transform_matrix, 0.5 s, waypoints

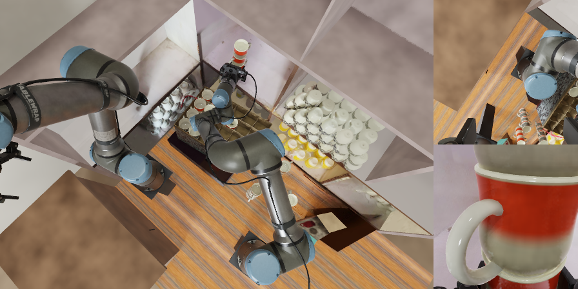R 728 297 485, 89 25 -39, 27 -96 0, 67. L -163 365 1017, 9 -15 -98, 86 50 0, 87. Camera 47 -66 1603, 23 17 -96, 59 -81 0
right matrix: 0.375 0.265 0.888 0.728 0.100 -0.964 0.246 0.297 0.922 -0.003 -0.388 0.485; gripper: 0.067
left matrix: -0.496 0.864 0.088 -0.163 0.850 0.504 -0.152 0.365 -0.176 0.000 -0.984 1.017; gripper: 0.087

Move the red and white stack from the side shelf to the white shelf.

right matrix: 0.380 0.256 0.889 0.751 0.100 -0.967 0.235 0.285 0.920 -0.001 -0.393 0.452; gripper: 0.027
left matrix: -0.496 0.864 0.089 -0.163 0.850 0.504 -0.152 0.365 -0.176 0.000 -0.984 1.017
